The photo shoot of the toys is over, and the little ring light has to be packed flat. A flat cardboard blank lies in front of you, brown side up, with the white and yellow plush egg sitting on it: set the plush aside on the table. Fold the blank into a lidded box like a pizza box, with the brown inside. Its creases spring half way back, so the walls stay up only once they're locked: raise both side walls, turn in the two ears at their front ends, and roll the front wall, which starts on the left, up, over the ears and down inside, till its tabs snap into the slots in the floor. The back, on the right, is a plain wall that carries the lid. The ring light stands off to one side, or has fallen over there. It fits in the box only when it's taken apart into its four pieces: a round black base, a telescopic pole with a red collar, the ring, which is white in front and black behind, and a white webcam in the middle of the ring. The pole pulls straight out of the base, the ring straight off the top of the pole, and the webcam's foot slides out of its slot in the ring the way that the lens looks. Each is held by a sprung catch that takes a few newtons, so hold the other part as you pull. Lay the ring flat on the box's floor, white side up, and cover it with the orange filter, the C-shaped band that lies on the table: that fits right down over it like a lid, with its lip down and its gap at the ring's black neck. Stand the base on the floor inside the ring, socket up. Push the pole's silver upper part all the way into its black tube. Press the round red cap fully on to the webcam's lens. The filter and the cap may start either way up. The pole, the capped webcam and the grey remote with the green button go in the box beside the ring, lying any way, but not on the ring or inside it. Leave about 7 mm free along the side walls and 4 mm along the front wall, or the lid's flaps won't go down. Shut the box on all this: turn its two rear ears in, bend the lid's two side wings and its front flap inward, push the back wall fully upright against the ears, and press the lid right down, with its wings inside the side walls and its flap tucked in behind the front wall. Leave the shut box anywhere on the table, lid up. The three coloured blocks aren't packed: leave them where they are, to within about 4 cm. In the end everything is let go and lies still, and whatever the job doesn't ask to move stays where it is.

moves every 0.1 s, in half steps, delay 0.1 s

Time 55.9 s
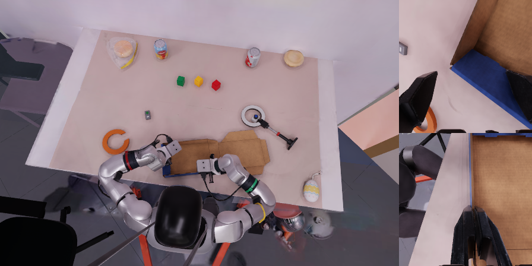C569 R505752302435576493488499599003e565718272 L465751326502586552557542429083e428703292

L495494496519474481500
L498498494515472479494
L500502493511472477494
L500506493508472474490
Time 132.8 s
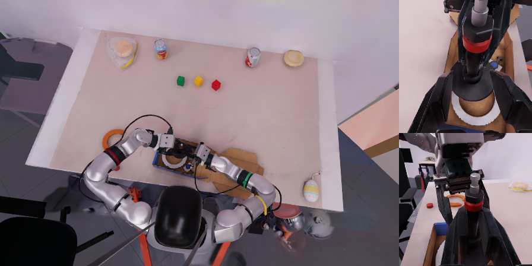C569 R485720322408495539540495592013e563711278 L484731322576565496488508401045e423688287

L511518494
L509516496
L506514495
L504510495
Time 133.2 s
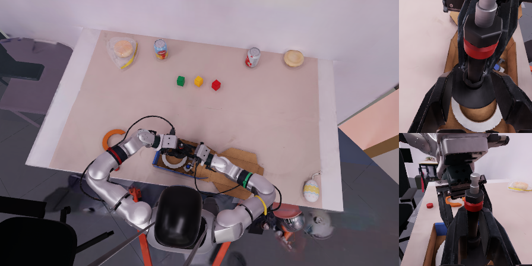C569 R485720322408495539540495592013e563711278 L486732322576564496488508401045e424689288

L501508494498500501460
L498508494498500501460
L498508494497500500468
L498506497498500501475
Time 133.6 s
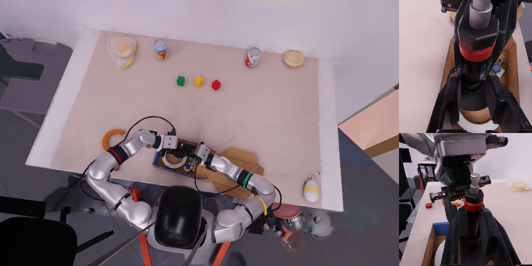C569 R485720322409495540540495591013e563711278 L487733322577564496488508401025e424689289

L498506497498500501475
L498504497498500501475
L499504498
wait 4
R500494500 L497504500
R500490500501498502490 L497506500498500501490
R500488500502498503490 L494508499498500504490
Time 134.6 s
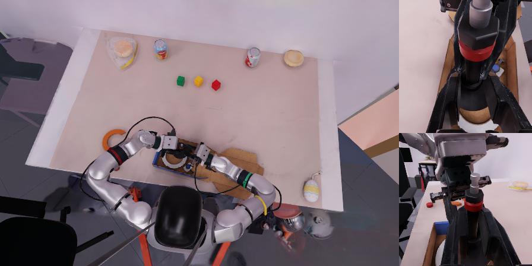C569 R485720322408495539539495592013e563711278 L486734322576565496489507401025e424690288

R501490502501500502490 L499502498
R501494504501502502490 L503498500500500500490
R501494504 L503498500
R501492504501502502490 L501498502500500500490
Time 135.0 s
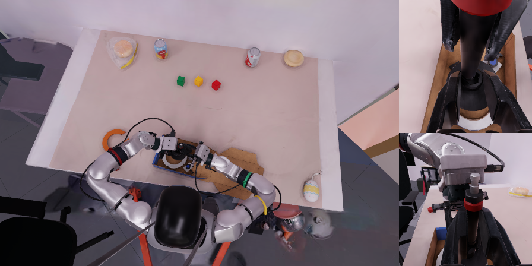C569 R484717321408491538538493592013e563711279 L485737321574567495489504401025e424690288

R500494503 L501498502
R502494503501502502490 L501500502
R501494502 L502498503502500499490
R502496503 L505496504
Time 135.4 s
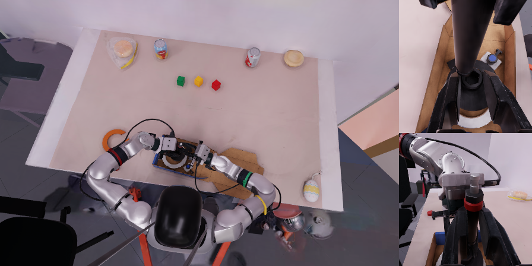C569 R484714321408488537539492592013e563711279 L484739320573568494490502401025e424691288

R501500502499500498490 L505496504
R504502505 L508496507505502496490
R505502504496502495490 L508496507504502495490
R507504502492502493490 L509496508505502494490
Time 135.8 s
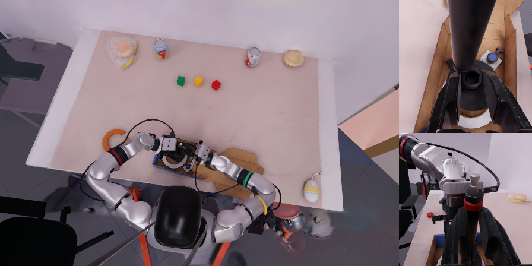C569 R484713321408487537538492592013e563710279 L483739320573568494490502401025e424691288

R506506501491502492490 L510494507507504492490
R504508499491502492490 L506492508508504491490
R506508501492502493490 L500490510508504491490
R506508501494502495490 L499488508507502492490
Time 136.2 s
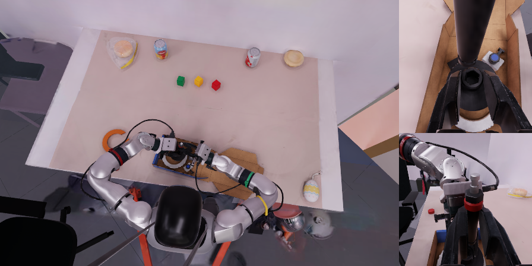C569 R485714321408492538539493592013e564708278 L484740321574567494489504401025e424692289

R503508500495502496490 L503486508505502494490
R504512502495502496490 L508482507505502494490
R504512505496502495490 L508484507505502494490
R504512505496502495490 L508484504505502494490
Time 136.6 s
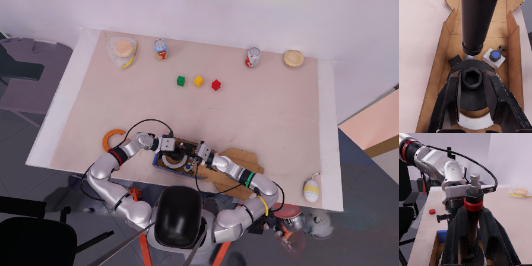C569 R485713321408492538538494592013e565708278 L483741321575566495489505401025e424693289

R504512505496502495490 L508484504505502494490
R504510505 L506486505
R502506503 L505490504
R502504503 L502494503
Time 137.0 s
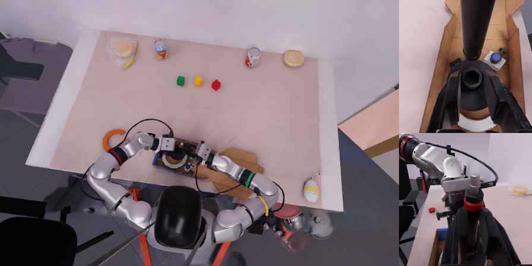C569 R485714321408494539539494592013e565708278 L484740322576565495488507401025e424693289

L501494502
L501496502
hold
hold
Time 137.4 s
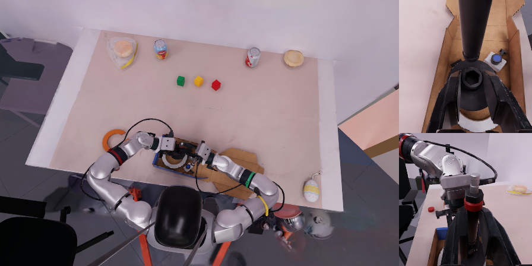C569 R486714321408495539539495592013e565707278 L484739322576564495488507401025e424693289

hold
R513504498506494488490 L489518498493496500490
R528508494511486477490 L478538497484490502490
R538510494516482471490 L474554495482488503490
R536512491517478470490 L478556494484492502490
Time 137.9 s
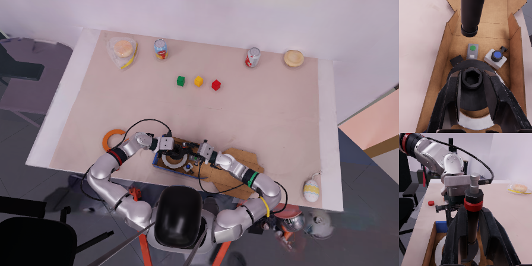C569 R489715321406501535534488593013e566705277 L482742322577564495491503400025e424694288

R537512493519478469490 L488552494491496502490
R539512496518480467490 L495546496
R538512494519480469490 L496542495
R541512495519480469490 L496540495
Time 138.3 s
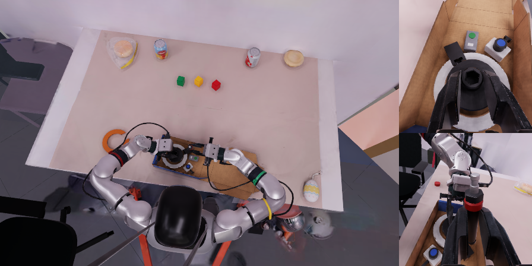C569 R495717319404516523518473595013e568700275 L480750322577563494495498400025e424698289

R541510495519480469490 L496528495
R542508496519482469490 L496518495
R526506498513488480490 L496512495
R524506499511488482490 L497512492
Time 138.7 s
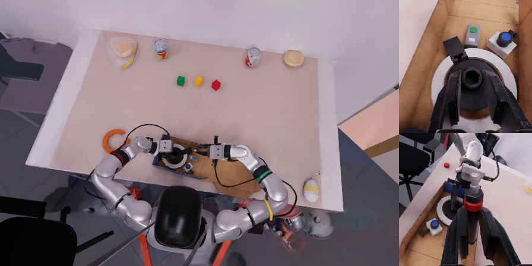C569 R502719318406531513501462593013e569697274 L480753322577564495495498400025e425700290

R524504499511488482490 L497512492
R527502500513488480490 L497512492
R518502501509494488490 L498508494
R516502501508494491490 L498504497
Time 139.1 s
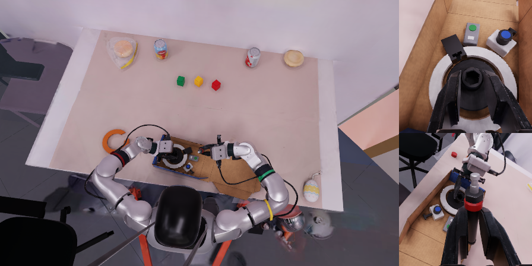C569 R506720317409541509490457590013e569695274 L480754322576564494494498400025e425700290

R516500501507494490490
R518502501510492487490
R518500501510492487490
R518502501509492488490
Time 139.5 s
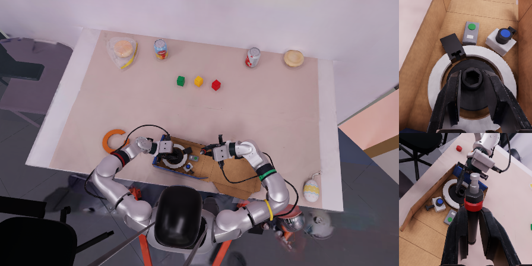C569 R508721317411546506483455587013e569695274 L480754321576564494494498400025e425700290

R512500503507496492490
R507498502
R502496503
R501496502
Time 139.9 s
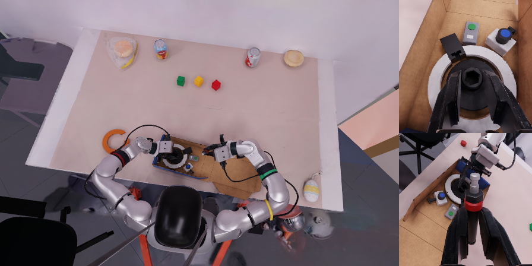C569 R510721317413550505479453586013e569694274 L480754321576564494494498400025e425700290

R500496503
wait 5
R497512500506492488490 L500504500
R495526496512486476490 L500506500
R495536496518480467490 L500506500500500500514
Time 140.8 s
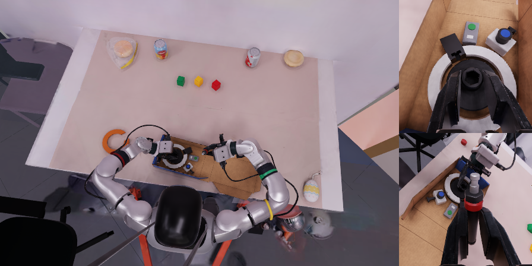C569 R510721317415552505475451583013e568694274 L480754321576564494494498400025e425700290

R498544494515480464490 L500504500498500501513
R497546492515478464490 L502504499498500501511
R498546494515480464490
R498542494517480465490 L500472500
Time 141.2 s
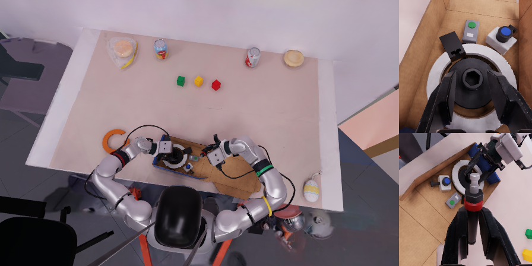C569 R509727317426568503455448573013e566693277 L479754321576564494494497400037e425700289

R498542494515482467490 L497442500
R499532496511486474490 L496440498
R499530496509488476490 L476462491500508507500
R499528496509488476490 L446484488503512518500
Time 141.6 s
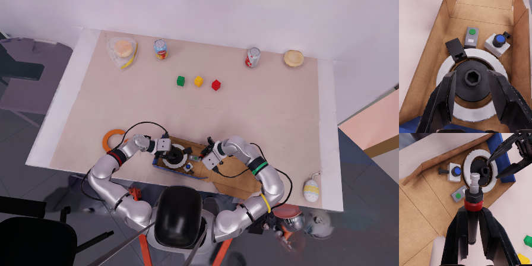C569 R508732316439579502439451562013e564692280 L478747322575566494494498400037e423696288

R498530494509486476490 L432492488507514522500
R499530496509486476490 L428498486506516525500
R499530496511486474490 L424502484506518525500
R499530496512486476490 L420502487506516525500
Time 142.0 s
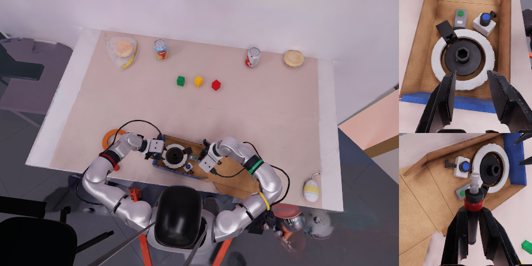C569 R507736315448585503429455555013e563692282 L468746319567574491487499401037e421692285

R499530496512486476490 L418506486506514525500
R500530497511488474490 L418508486505514524500
R500528497511488474490 L417508485507514522500
R502530496511486474490 L413512483505514521505
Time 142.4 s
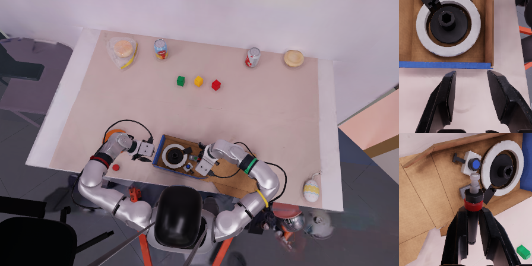C569 R507740315459591506419461545013e561692284 L454746317554583488478500402037e419690281

R502528496511486474490 L413514480505514521505
R500528497512486476490 L413516480505512521500
R502520499509492481490 L439512485503508515500
R504522499509492481490 L439512485502508513500
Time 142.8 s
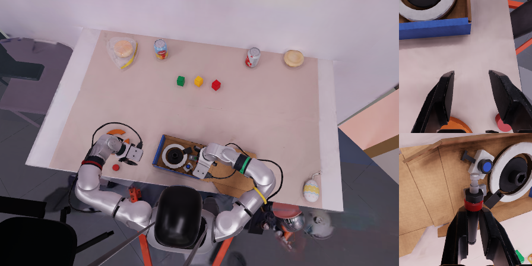C569 R506744314472595510411470534013e557692287 L438748314541590487469501405042e417690278

R503522498510490480490 L430516482502508516500
R500526497511488477490 L417516479503508518500
R502520499509492481490 L435512483503506515500
R503512500504496489490 L445510486502506513507
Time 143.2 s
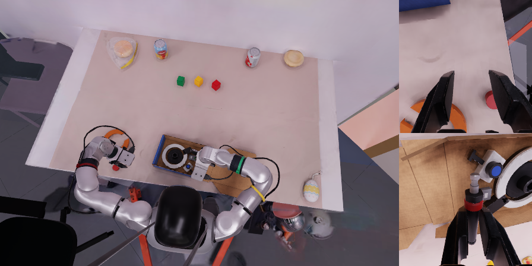C569 R505747314480597514407477527013e555692289 L429750312534593487464500407042e416691277

R507508500502500493490 L450510487501504512507
R504506499 L453510487500504510500
R504504499 L462510489500504507500
R504504499 L467508489500502507500
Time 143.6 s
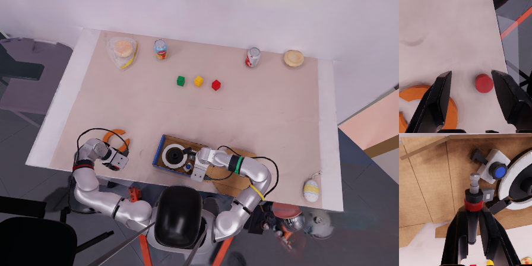C569 R506748314484597515405480526013e554692289 L420752310527595487460499408048e416692276

R502504499 L470508490500500507500
L476506491499500506500
L476506491499500506500
L476506491
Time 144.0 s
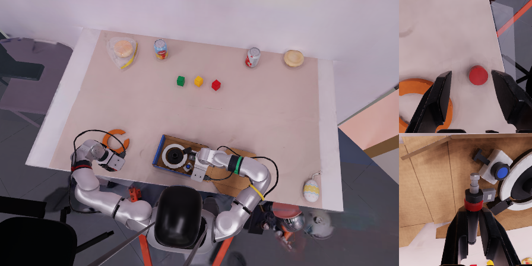C569 R506749314485598516405481526013e554692289 L416752309524596488459499409048e416692277

L476508491499500506500
L482506493
L488504494
L491504494
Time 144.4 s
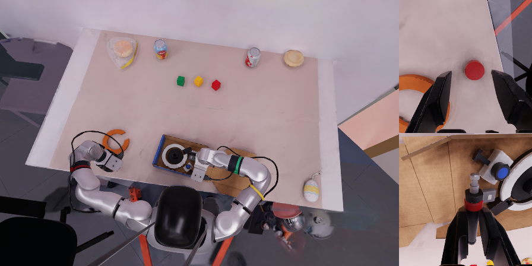C569 R506749314485598516405481525013e554692289 L414753308522597488458499409048e416693277

L492504493
L492504493
L492504493
L494502495
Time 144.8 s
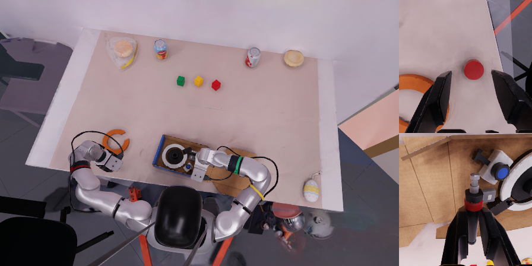C569 R506749314485598516405481525013e554692289 L413753308522597488458499409048e416693277

L496500498
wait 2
R500504497 L499502498
R499510496498498501490 L500506500
R500514493 L500510500
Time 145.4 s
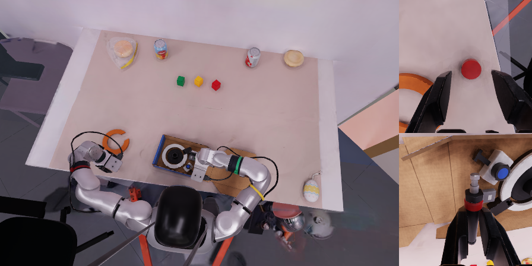C569 R506749314485598516405481525013e554692289 L413754308521597488458498409048e416694277

R498518491 L500512500
R498516491 L502512499
R498516491 L502512499
R498516494 L502514499
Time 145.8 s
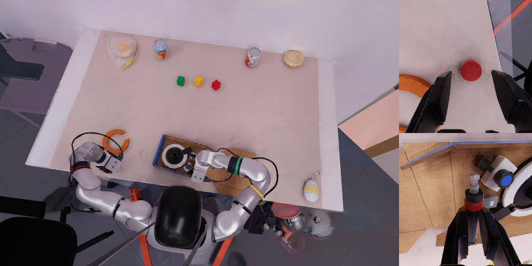C569 R506751312485598515405481525013e554694289 L413755307522597488459498409048e416694277

R499518496 L502516499
R499518498 L502518499
R502516499 L500516500
R500516500 L500510500
